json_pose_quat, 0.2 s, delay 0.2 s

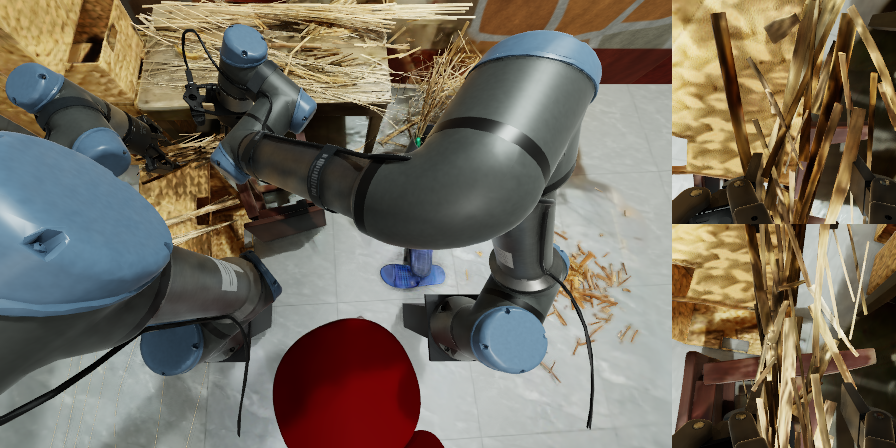R 478 297 508, -7 43 -90, 96 29 7, 54. L 433 434 508, 13 -14 -98, 94 32 8, 57. Camera 82 14 1183, 24 -1 -97, 0 -100 1
{"right": {"position": [0.478, 0.297, 0.508], "rotation": [0.158, -0.575, -0.787, -0.157], "gripper": 0.054}, "left": {"position": [0.433, 0.434, 0.508], "rotation": [0.092, 0.581, 0.808, -0.019], "gripper": 0.057}}

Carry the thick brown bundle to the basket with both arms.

{"right": {"position": [0.461, 0.317, 0.503], "rotation": [0.156, -0.572, -0.791, -0.151], "gripper": 0.015}, "left": {"position": [0.412, 0.457, 0.507], "rotation": [0.092, 0.573, 0.814, -0.021], "gripper": 0.017}}
